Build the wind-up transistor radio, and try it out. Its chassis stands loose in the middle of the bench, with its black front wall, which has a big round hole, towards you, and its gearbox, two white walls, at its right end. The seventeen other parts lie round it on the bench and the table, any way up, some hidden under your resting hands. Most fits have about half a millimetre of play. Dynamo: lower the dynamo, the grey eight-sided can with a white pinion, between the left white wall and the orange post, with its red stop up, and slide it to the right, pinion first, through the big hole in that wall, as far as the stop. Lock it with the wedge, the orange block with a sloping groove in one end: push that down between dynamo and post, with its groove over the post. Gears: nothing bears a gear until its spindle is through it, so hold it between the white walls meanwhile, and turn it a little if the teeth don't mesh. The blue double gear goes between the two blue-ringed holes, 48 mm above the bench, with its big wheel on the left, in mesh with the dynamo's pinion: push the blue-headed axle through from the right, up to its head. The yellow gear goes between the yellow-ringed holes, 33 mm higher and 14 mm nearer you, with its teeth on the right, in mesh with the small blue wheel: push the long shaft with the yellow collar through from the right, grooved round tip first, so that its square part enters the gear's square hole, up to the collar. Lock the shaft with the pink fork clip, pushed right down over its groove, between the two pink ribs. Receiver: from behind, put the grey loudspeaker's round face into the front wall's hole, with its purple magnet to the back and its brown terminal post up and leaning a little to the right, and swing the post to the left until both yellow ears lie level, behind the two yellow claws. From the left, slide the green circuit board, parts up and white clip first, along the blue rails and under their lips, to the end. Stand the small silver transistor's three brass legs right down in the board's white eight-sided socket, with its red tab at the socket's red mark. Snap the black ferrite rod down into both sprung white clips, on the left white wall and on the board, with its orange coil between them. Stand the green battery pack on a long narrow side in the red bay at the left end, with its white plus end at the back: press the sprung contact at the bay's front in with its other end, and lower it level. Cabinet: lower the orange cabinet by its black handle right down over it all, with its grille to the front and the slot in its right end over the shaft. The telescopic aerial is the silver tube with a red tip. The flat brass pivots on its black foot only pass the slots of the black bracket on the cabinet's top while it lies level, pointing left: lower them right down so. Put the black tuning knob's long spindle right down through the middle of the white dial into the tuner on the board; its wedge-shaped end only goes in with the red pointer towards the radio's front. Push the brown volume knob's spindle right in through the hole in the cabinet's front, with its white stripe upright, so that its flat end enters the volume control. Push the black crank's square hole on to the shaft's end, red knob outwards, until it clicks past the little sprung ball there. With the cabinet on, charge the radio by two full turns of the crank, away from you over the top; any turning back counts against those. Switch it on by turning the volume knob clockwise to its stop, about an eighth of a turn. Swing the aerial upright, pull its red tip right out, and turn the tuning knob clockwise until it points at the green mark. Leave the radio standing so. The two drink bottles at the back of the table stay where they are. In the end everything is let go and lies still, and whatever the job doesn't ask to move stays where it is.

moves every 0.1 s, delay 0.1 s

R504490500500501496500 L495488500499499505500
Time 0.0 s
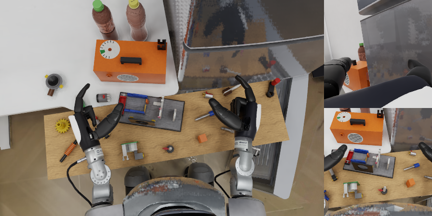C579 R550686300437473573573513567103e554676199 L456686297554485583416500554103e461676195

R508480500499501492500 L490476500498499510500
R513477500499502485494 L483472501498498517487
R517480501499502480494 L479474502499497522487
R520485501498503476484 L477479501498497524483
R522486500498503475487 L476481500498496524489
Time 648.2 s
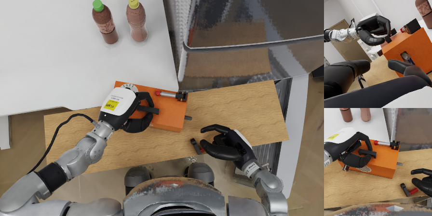C579 R533694264405488529519552584032e569657187 L493693287577564503512481597015e426641226

R511491477516500487505 L498504499
R511487473519501485506 L498504499
R510486476519500483506 L498504499
R509485487517500481505e490484487 L498504499
R508484497515501480505 L498504499
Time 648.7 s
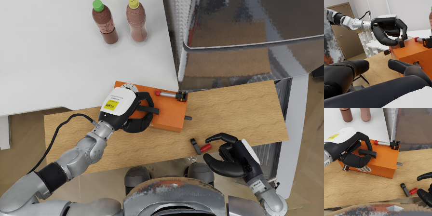C579 R534687255403496523522524595034e563653180 L493693287577564503512481597015e426641226

R507486516508501480505 L498504499
R507487531503502481505 L498504498
R507492535499502483500 L498504498
R509499538496504486500 L498504499
R510503541494504488500 L498504499
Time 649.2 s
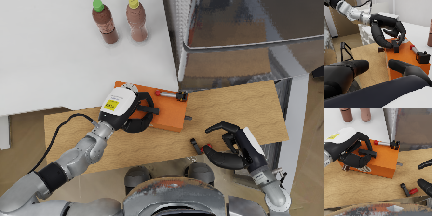C579 R533680265403516520521510597035e569651183 L493693287577564503512481597015e426641226

R510505544492505489500 L498504499
R512506529493506492500e527498527 L498504499
R513511528492506492500e525496531 L498504499
R512513535493506492500 L498504499
R511514540493505492500 L498504498
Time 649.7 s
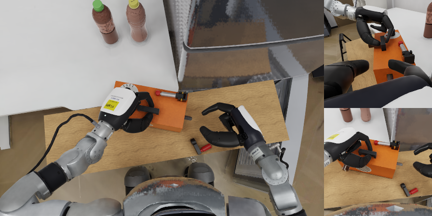C579 R530680280405527515520515597035e580653198 L493693287577564503512481597015e426641226

R513524533491506493500 L498504499
R515528527492507493500 L498504499
R515528524494506493500 L498504499
R515521518497506494500 L498504499
R516519513499506494500 L498504499
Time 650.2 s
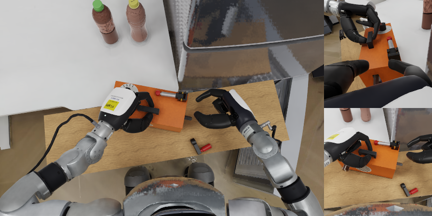C579 R528688288406531511520525595035e584656213 L493693287577564503512481597015e426641226

R516516510501506494500e501499501 L498504499
R516513511503506494500e500499500 L498504499
R515509511504505495500 L498504499
R515508512505505495500 L498504499
R515508512505505495500 L498504499
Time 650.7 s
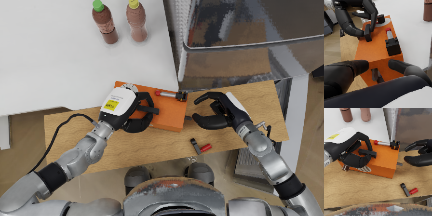C579 R528693288406532511521528594035e584657214 L493693287577564503512481597015e426641226

R515508511504505495500 L498504499
R516508511504505494500 L498504499
R516505511504505494500 L498504499
R516502512504505495500 L498504499
R516500512504505495500 L498504499
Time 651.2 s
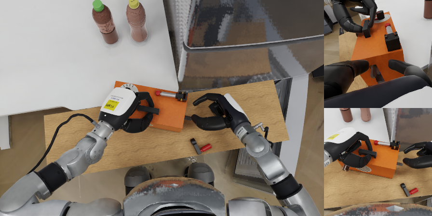C579 R527696287406532511521528594035e583658214 L493693287577564503512481597015e426641226

R516500512504505495500 L498504499
R515499512504505495500 L498504499
R516499512504505495500 L498504499
R513498510504504496500 L498504499
R509499507503503497500 L498504499
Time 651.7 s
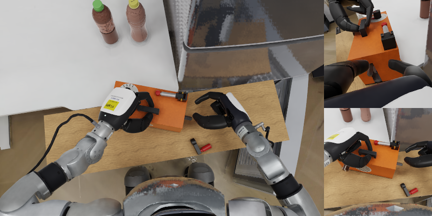C579 R530696289407535515525525594035e583658214 L493693287577564503512481597015e426641226

R505499503 L498504499
R502500501 L498504499
L498504499
L498504499
L498504499
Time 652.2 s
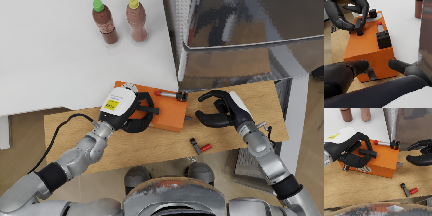C579 R531696290408536517526523594035e584657214 L493693287577564503512481597015e426641226

R500479500 L498504499
R500458500 L498504499
R499452493501496498500 L498504499
R497459486503492496500 L498504499
R497482481506487493524 L498504499
R497500479508485491524 L498504499
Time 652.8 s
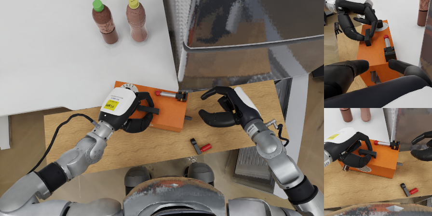C579 R531682287409540511520519596045e586650212 L493693287577564503512481597015e426641226

R498514478511483489526e499489482 L498504499
R499518478512482488518e499490484 L498504499
R497521476511481488519 L498504499
R497523475510481489513 L498504499
R497525474509482489508 L498504499
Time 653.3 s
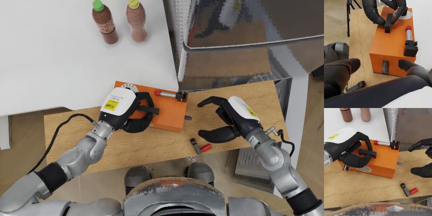C579 R532689277416554497496501600074e586646206 L493693287577564503512481597015e426641226

R497526472508482489505 L498504499
R496526471508482489505 L498504499
R496525472508482489500 L498504499
R496529473508483490500 L498504499
R497532473507484491500 L498504499
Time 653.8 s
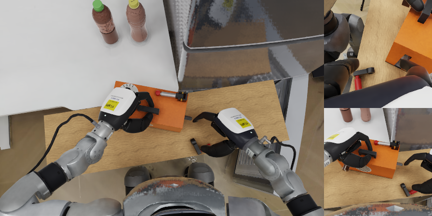C579 R532700267430570485469489594075e585647203 L493693287577564503512481597015e426641226

R497525480503489495500 L498504499
R497524485501493497500 L498504499
R497522490500496499500 L498504499
R498523490500496499500 L498504499
R498520490499497499500 L498504499
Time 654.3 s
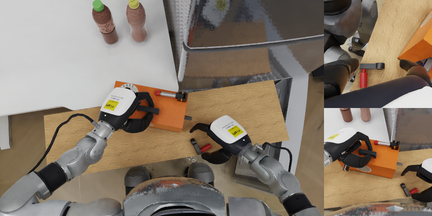C579 R532710262438576482456485589075e584651204 L493693287577564503512481597015e426641226

R497513492 L498504499
R497511494 L498504499
R497509496 L498504499
R497510497498501502500 L498504499
R497510497498501502500 L498504499
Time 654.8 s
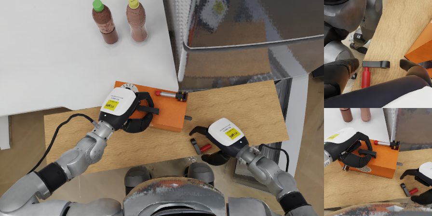C579 R532715261440578481454486588075e583654205 L493693287577564503512481597015e426641226

R497510497498501503500 L498504499
R497510496498500503500 L498504499
R497507496497500502500 L498504499
R497504495497501502500 L498504499
R497501496498501502500 L498504499
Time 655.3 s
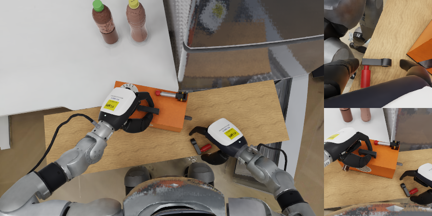C579 R532718262440577481454485587075e583656206 L493693287577564503512481597015e426641226

R497501496498501502500 L498504499
R497501497 L498504499
R497500497498501502500 L498504499
R497500498 L498504499
R498499499 L498504499
